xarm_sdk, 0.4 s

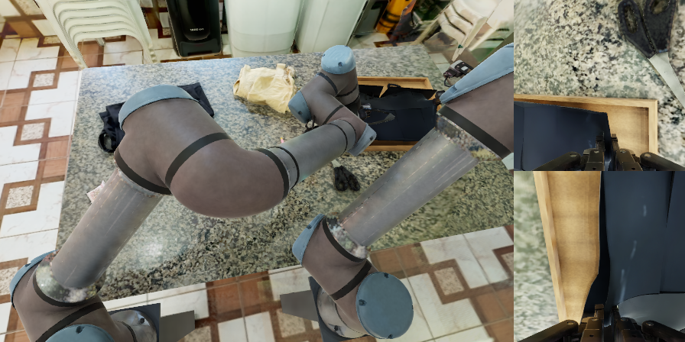R 590 -808 93, 44 -5 -90, 10 99 -1, 10. L 517 -447 89, -4 -48 -88, 11 87 -48, 9. Camera 51 4 777, 44 -13 -89, -16 -98 7
right.set_servo_cartesian([589.5, -807.9, 92.5, -179.6, 26.3, 174.2])
right.set_gripper_position(98)
left.set_servo_cartesian([517.0, -446.6, 89.2, -151.2, 1.1, 173.5])
left.set_gripper_position(88)

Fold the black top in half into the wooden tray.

right.set_servo_cartesian([589.5, -806.9, 67.9, -180.2, 25.3, 174.0])
right.set_gripper_position(0)
left.set_servo_cartesian([517.9, -447.6, 67.6, -158.3, 0.4, 173.4])
left.set_gripper_position(0)
